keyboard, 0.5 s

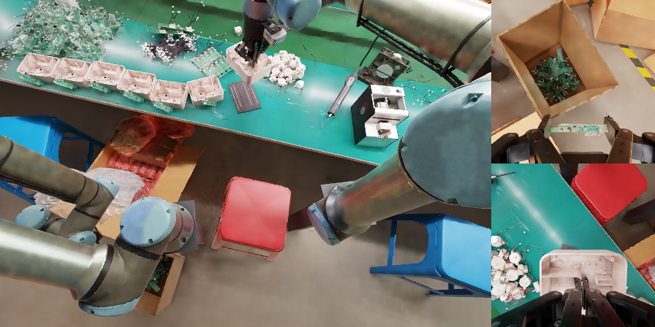R 58 554 542, 0 100 1, -79 0 -61, 3. L -538 969 -4, -1 97 -26, -76 -17 -63, 70. Camera 790, 6 94 35, 100 -7 0

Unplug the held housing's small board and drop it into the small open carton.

R> x3 L> d69 f29 s80 k5 q12 l5 x40
